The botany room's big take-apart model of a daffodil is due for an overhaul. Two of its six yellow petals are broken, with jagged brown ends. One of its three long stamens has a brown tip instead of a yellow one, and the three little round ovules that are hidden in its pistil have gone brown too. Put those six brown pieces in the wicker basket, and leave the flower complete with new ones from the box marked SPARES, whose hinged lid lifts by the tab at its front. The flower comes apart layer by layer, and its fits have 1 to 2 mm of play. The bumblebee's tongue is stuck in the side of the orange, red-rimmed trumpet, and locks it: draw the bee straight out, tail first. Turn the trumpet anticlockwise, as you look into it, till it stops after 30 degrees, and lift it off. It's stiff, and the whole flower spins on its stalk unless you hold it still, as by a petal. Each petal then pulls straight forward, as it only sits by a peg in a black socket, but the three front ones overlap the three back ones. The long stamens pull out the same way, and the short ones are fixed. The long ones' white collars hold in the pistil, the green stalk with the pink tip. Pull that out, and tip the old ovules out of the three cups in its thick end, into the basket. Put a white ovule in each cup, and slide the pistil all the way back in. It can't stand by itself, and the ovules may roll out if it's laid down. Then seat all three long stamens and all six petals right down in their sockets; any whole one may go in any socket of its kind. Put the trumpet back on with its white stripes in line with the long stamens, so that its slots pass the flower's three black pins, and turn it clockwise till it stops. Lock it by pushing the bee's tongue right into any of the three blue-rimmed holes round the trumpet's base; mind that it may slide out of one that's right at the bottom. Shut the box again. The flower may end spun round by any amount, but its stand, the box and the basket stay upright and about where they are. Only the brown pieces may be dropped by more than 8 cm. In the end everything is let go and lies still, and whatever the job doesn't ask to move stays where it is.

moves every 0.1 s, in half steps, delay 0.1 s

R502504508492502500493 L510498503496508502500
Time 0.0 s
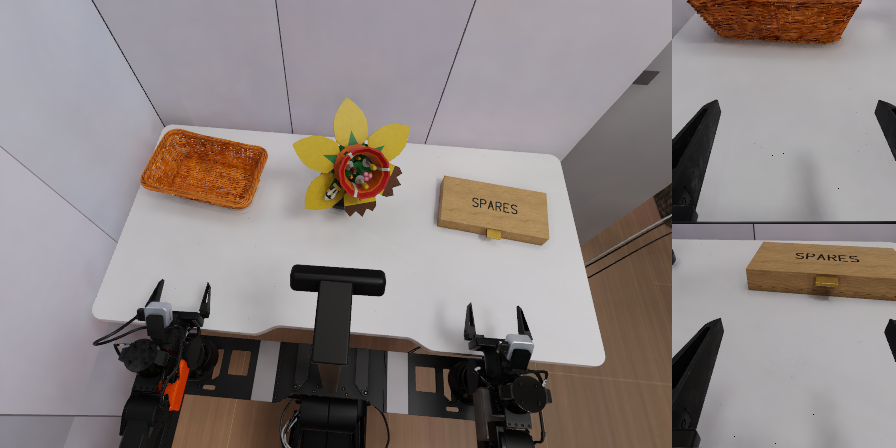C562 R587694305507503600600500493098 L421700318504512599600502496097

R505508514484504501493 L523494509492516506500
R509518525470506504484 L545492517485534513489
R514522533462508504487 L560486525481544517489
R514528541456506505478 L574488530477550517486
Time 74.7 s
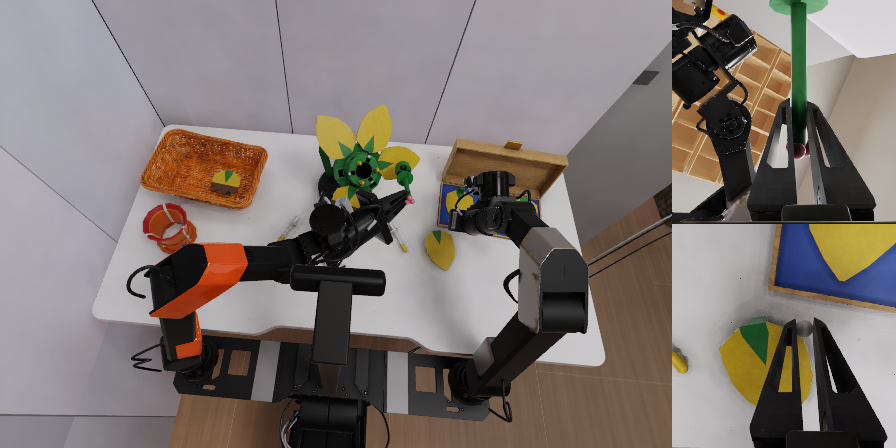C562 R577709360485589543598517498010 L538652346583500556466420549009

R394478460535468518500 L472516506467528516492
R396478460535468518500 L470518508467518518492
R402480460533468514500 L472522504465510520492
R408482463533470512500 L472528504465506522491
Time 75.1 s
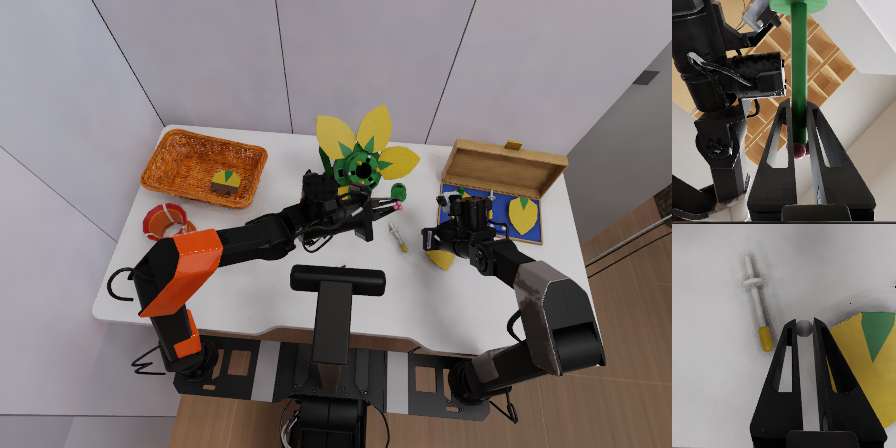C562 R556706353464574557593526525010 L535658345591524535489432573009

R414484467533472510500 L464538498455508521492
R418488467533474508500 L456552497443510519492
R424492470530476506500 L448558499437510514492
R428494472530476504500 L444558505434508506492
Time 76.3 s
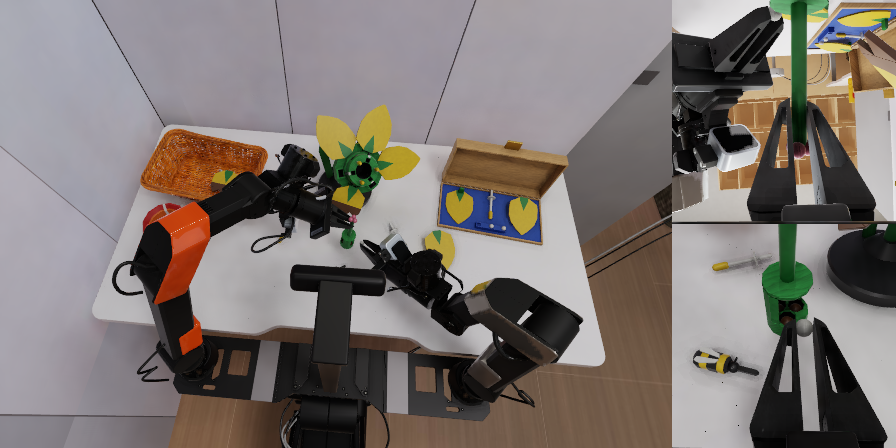C562 R518697341433527569572501570010 L513681344580560499505495600009

R498506498 L496500502
hold
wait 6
R504498498502492494500 L484498503494498498492
R506496494503484488500 L468494506490494497492
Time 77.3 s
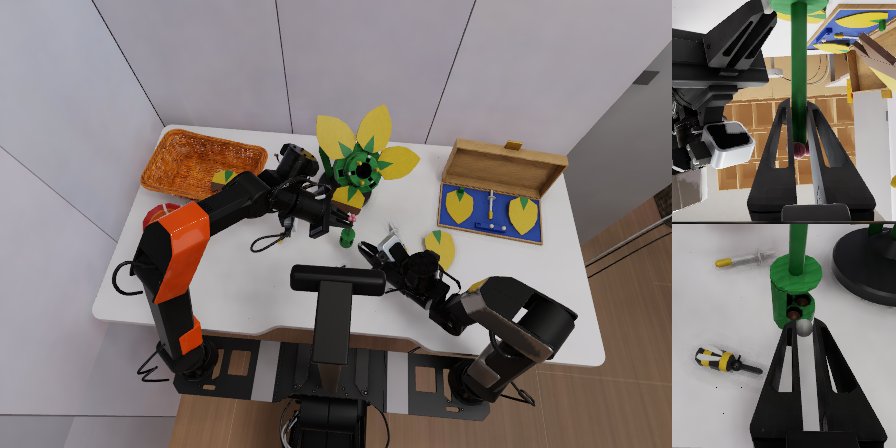C562 R517699340432529567570499571010 L513681345580560499504496600009

R514492493503478484500 L429486518487488491492
R516484491503472484500 L399476524487484485492
R520480491503470484500 L378470543515482481492
R520480491503470484500 L373466553543482478492
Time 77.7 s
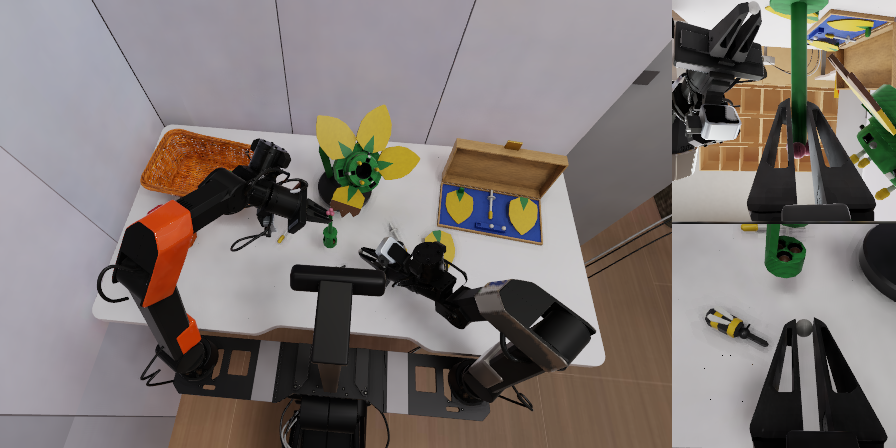C562 R518700337425537555556491582010 L502680347583556497499506600009

R520480491503472486500 L379464555565482484492
R520482491501472486500 L387466553578482492492
R518486491499472488500 L399472548580482503492
R518488491497472490500 L406480545579480511492
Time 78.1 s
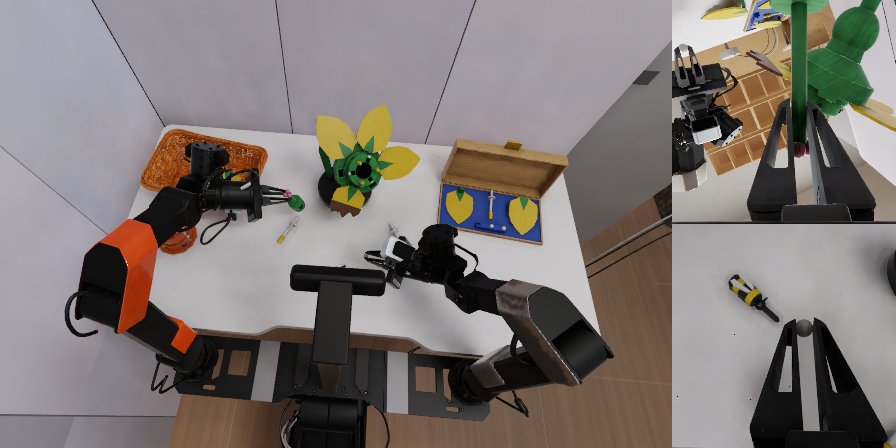C562 R521698333419547534530484594010 L477675360587541529488460591009

R518490491495474490500 L410488545571476520492
R518490491495476490500 L410496545566470526491
R518490491496476492500 L409512547544456526492
R518494491494476492500 L405526550523446523492
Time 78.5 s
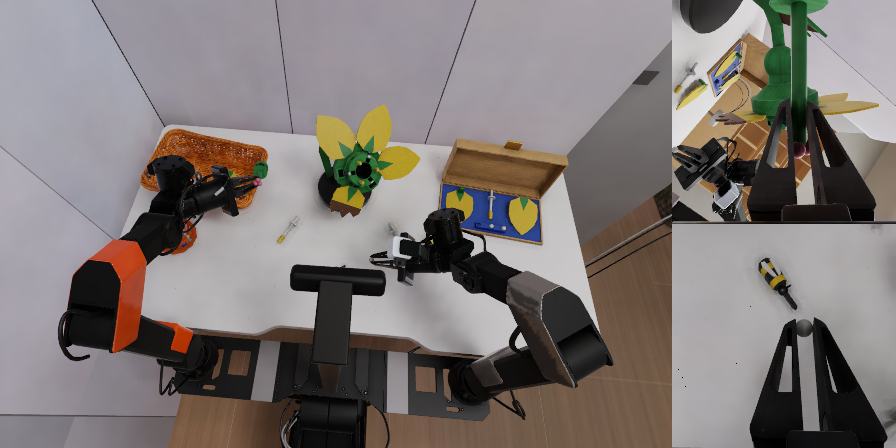C562 R524696330417553516508483598010 L459675371572532562484421559009

R518494491492478494500 L407544547501444518492
R515496489490480495500 L407556547487444515492
R517496489490480495500 L428554538485454513492
R517494489488480495500 L448552529487466511492
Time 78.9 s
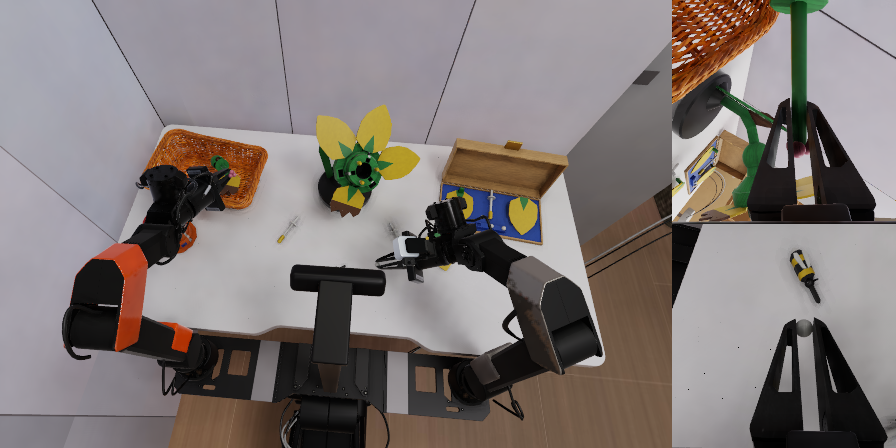C562 R527695326418557499489487599010 L440683380537538585474417549009

R516496493488484495500 L478530507497492524492
R512498495490486497500 L498516492506512538492
R508500500494494498500 L505502482515524547492
R504502504 L505496476519530553492
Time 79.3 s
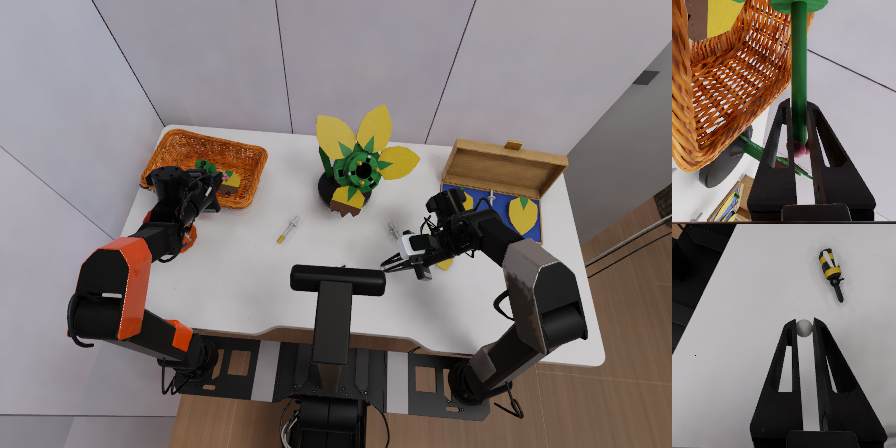C562 R529694324420559485476492597010 L435689382525545586490413549009

L499492476519530555492
L491492478519528555492
L485492481519528555491
L477494483519528555492
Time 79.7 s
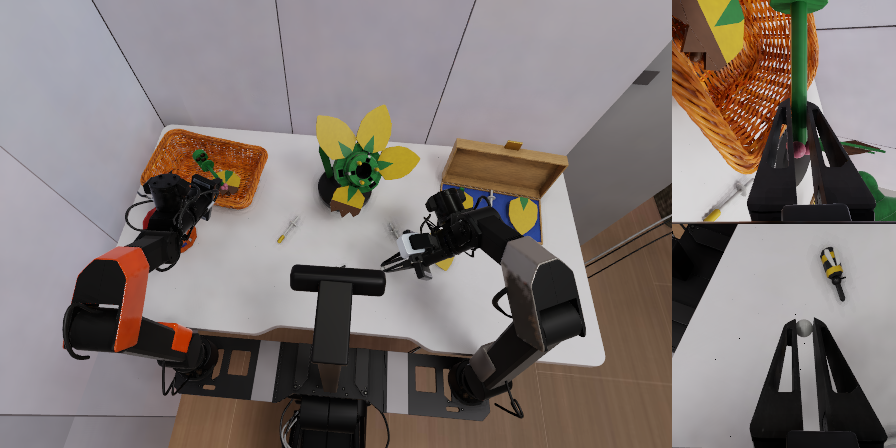C562 R529694324421559485476493597010 L434689378525545586537414534009

L471494488519528555492
L465494490519528555492
L459496492519526555492
L456498495517526555492
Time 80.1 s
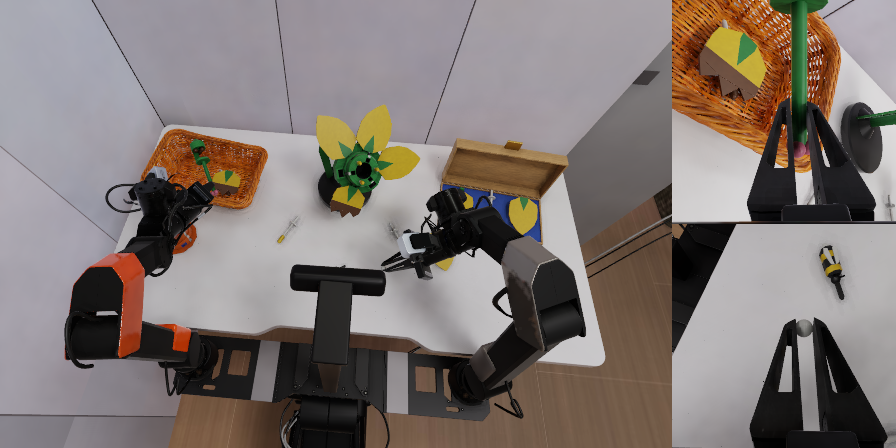C562 R530694324421559485477493597010 L430689375527544586572431513009

L454500499517526555492
L450498503517526553492
L456498507515520543492
L462502508510512531491
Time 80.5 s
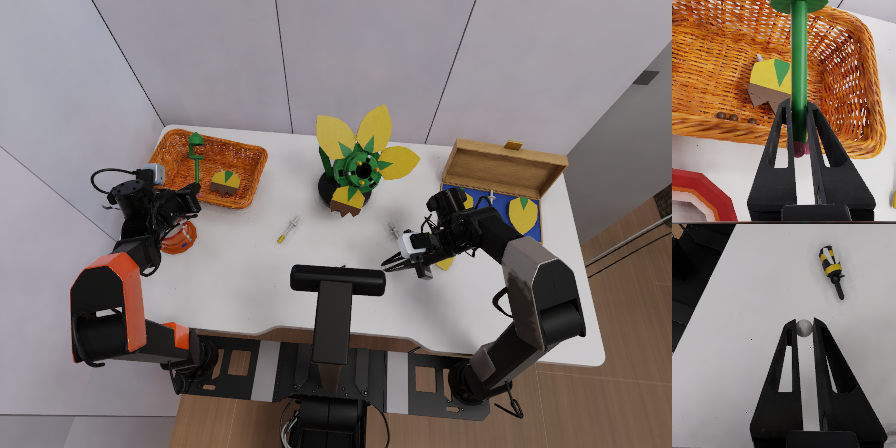C562 R530694324420559485477493597010 L422688375527543586593467487009

L480504505503506516492
L492502502
hold
hold
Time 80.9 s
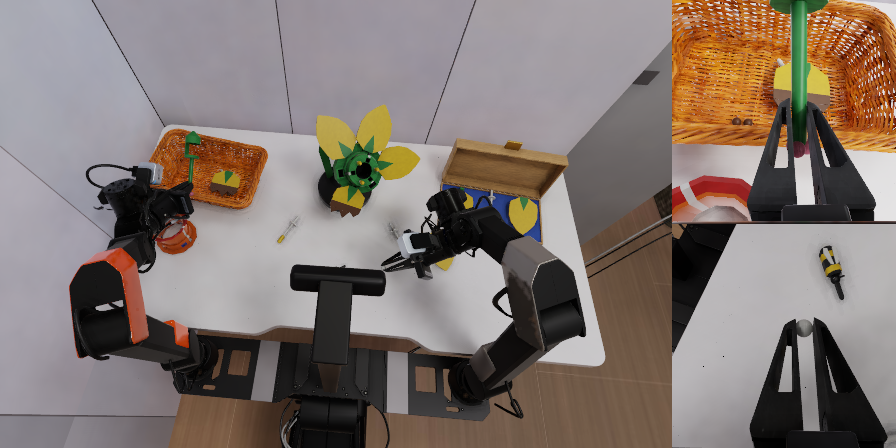C562 R530694324420559485477493597010 L417688375526544586596480481009

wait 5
R500498500 L514500495498502494492
R500498502 L527498488493504488492
L557496473483510475492
L584490461476514465492
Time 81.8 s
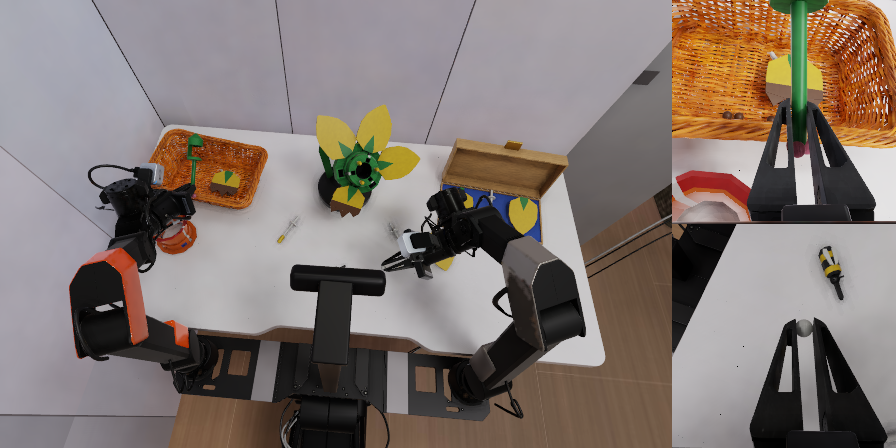C562 R530694324420559485477493597010 L420690374530546583594473481009

L605484450470516460492
L619484441463518454492
L625482437455518454492
L624484435450518459492
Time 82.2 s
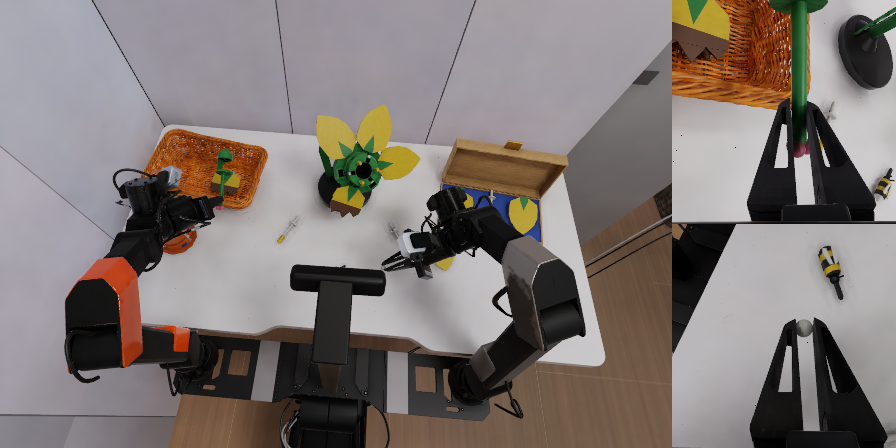C562 R530694325420559485477493597010 L440689364552553567579440486009

L622484435446518463492
L620486435442516465492
L618486435436514474492
L616492433433516478492
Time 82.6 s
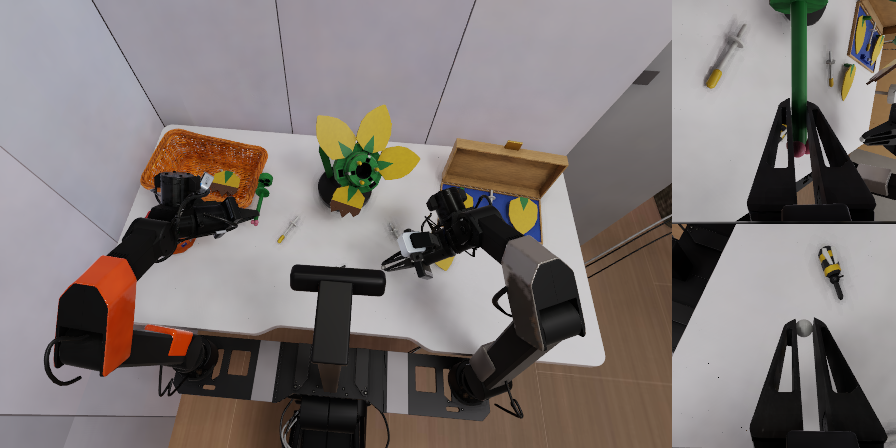C562 R530694325420559485477493597010 L463686351572557539559420510009

L616492433431516484492
L612496433429514490492
L614496435430516494492
L616498433428518498492
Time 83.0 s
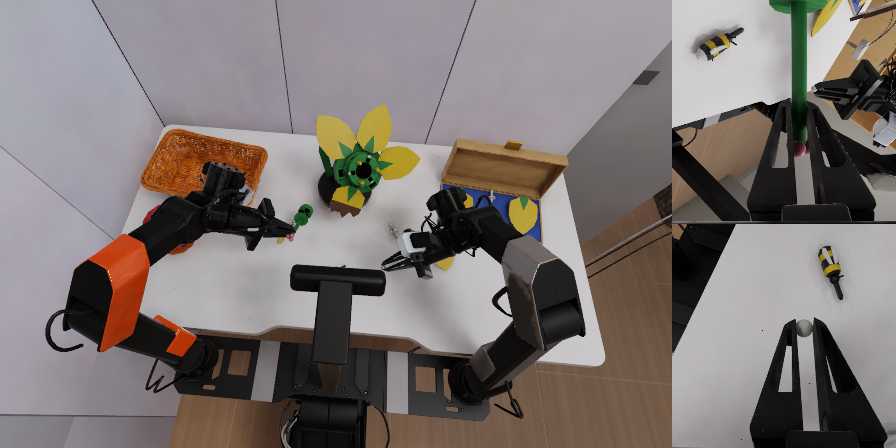C562 R530694325420559485477493597010 L485682339581558505550426545009

L618500433428518504492
L618502433428520508492
L609502440438520508492
L597508448446518509492
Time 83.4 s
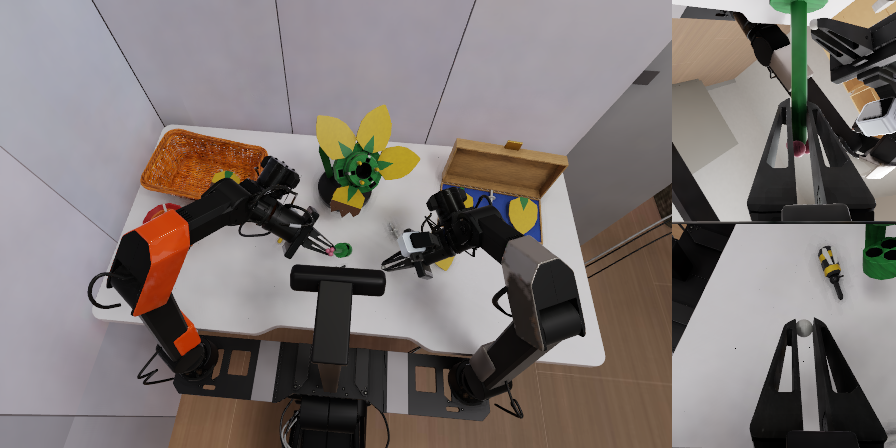C562 R530694325420559485477493597010 L506678326580551469556455570009

L570512462462514508492
L547514475476510507492
L523510487488504505492
L510506493
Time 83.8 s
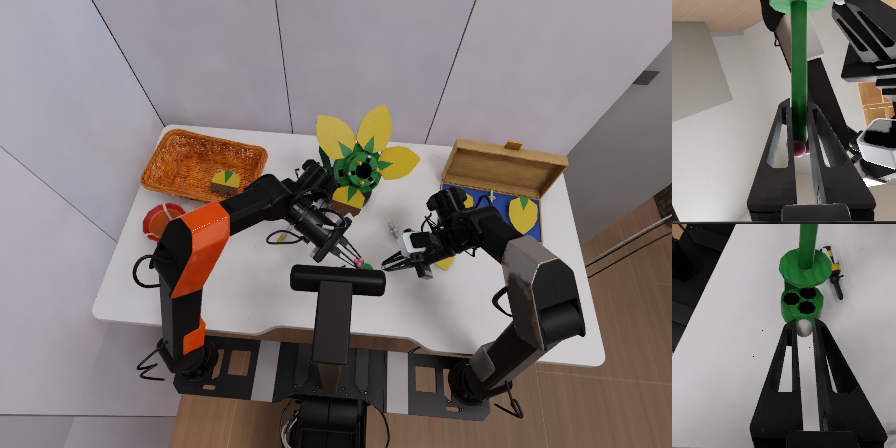C562 R530694325420559485477493597010 L518679320575545452563475574009

L502502496
L502500496
L502498496
L502498496
L500500496
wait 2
R488510497
R474520496498498500500
R463528490498494500500
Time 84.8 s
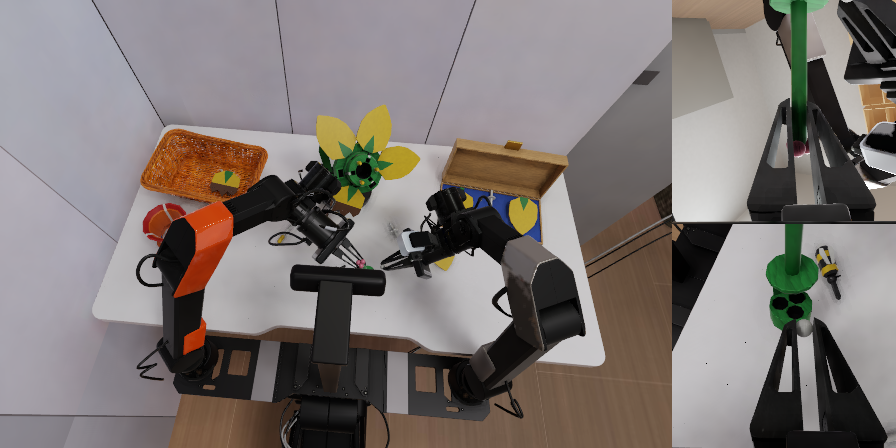C562 R529694325420559486478493597010 L518680319575545451563476574009

R461532490498494500500
R467528492
R475524491
R486514495
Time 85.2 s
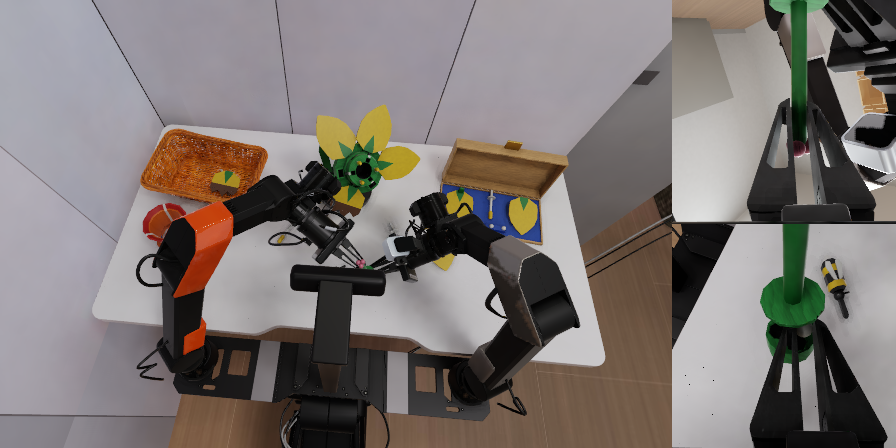C562 R522699324420558483476495597010 L518680319575545451563476574009

R494506494
R498502498
hold
hold
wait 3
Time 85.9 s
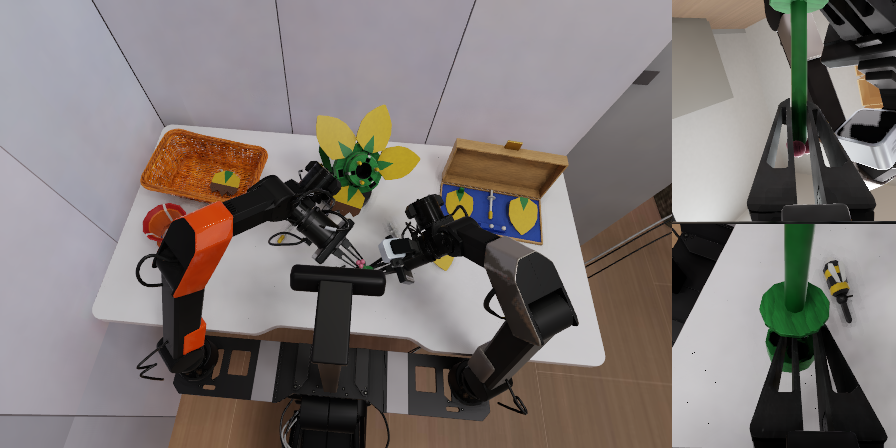C562 R521700323420558483475495597010 L518680319575544451563476574009

hold
hold
R500500498500500500507
R500500500500500500507
R500500500500500500505
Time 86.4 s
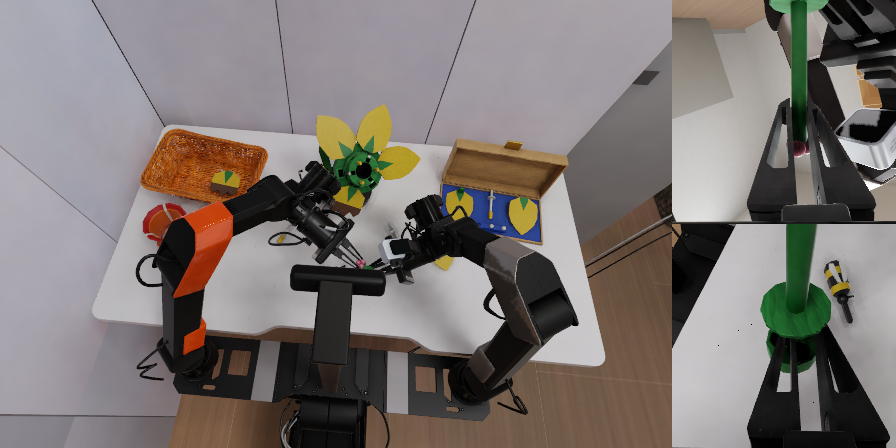C562 R521700323420558483475495597014 L518680319575544451563476574009

hold
hold
hold
R514488503
R528476506
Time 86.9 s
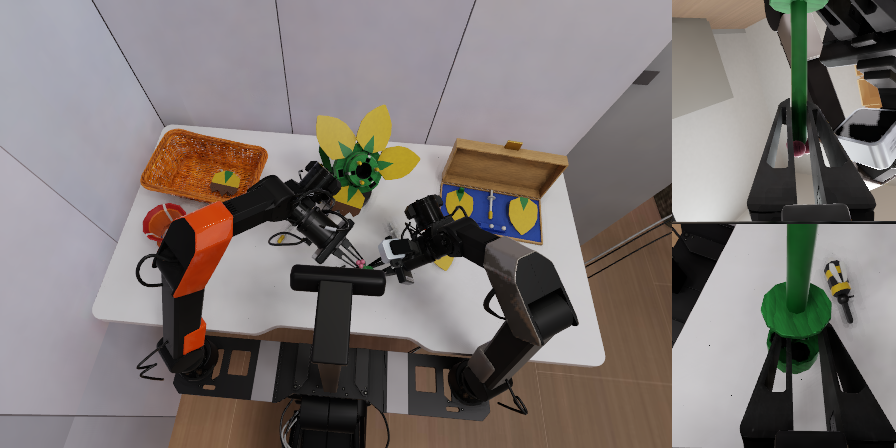C562 R521700323421558482474495597016 L518680319575544451563476574009

R549468517500506498500
R561466523496510494500
R574484532485530481500
R581502541476548469500
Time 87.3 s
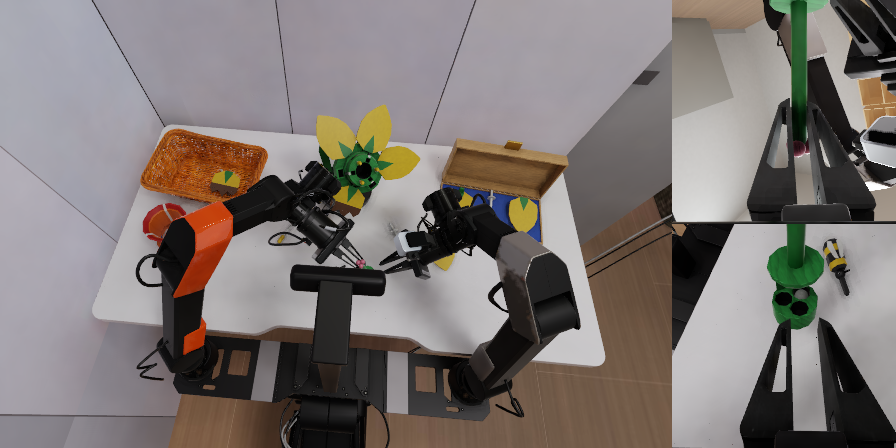C562 R529696325422560483476497597016 L518680319575544451563476574009

R589514545472560464500
R595516549472564462500
R601516548474566461500
R603516550476570463500
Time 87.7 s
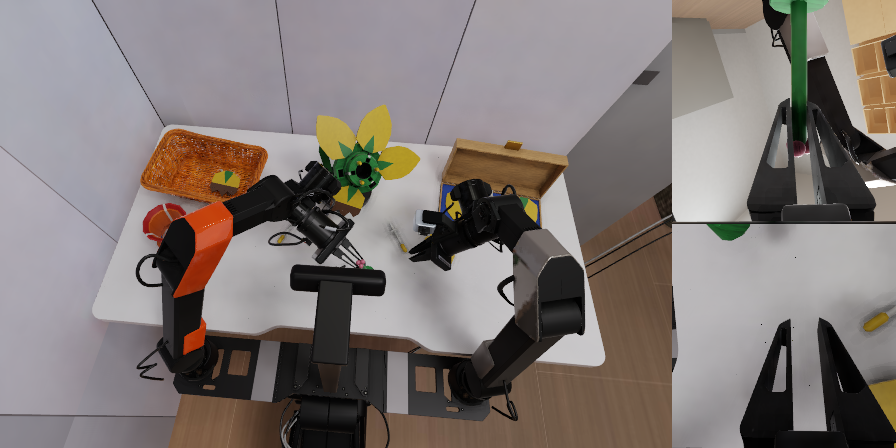C562 R549699335439579500524519595016 L518680319575544451563476574009

R605518552480572465506
R607520554482572467506
R609522556484576471500
R611524556488578473500
